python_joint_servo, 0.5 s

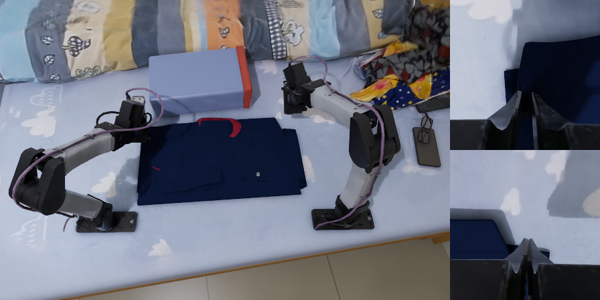R joints 23 106 76 -31 10 18, 398 -252 80, 51 3 -86, 5 -100 0, 0. L joints -24 82 44 -15 -16 -19, 315 296 64, 64 1 -77, 1 -100 0, 10. Camera -209 -21 983, 44 1 -90, -1 -100 -2
right.servo_j([0.400, 1.855, 1.335, -0.546, 0.170, 0.307])
right.gripper.move(0.000)
left.servo_j([-0.424, 1.432, 0.763, -0.261, -0.271, -0.338])
left.gripper.move(0.010)

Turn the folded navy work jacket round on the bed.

right.servo_j([0.357, 2.165, 1.589, -0.806, 0.036, 0.172])
left.servo_j([-0.427, 1.458, 0.736, -0.219, -0.269, -0.341])
left.gripper.move(0.000)
